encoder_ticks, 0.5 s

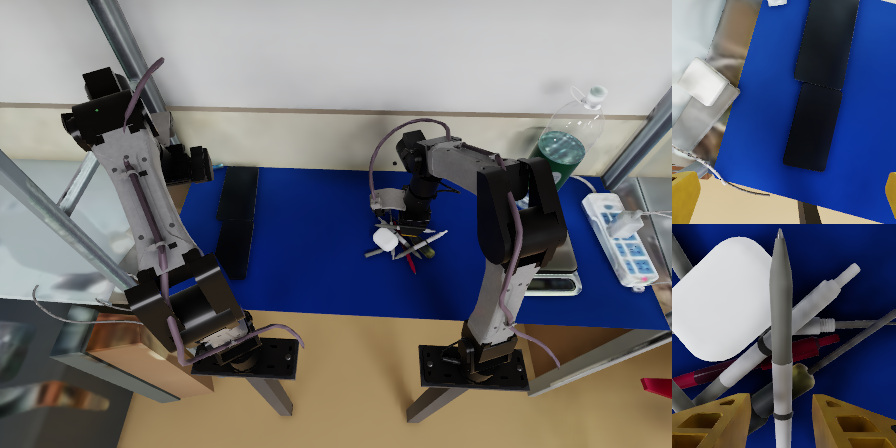R joints 19 106 72 -55 -5 -70, 312 -106 49, -1 10 -99, 100 -1 -1, 29. L joints 31 76 90 -82 7 15, 241 352 279, 39 10 -91, 25 -97 0, 94. Camera -198 32 828, 54 3 -84, 5 -100 -1
2261,3255,2868,1423,1991,1250,29,2403,2908,3074,1116,2130,2220,94

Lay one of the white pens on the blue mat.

2261,3262,2845,1457,1985,1256,28,2403,2908,3074,1116,2130,2220,94
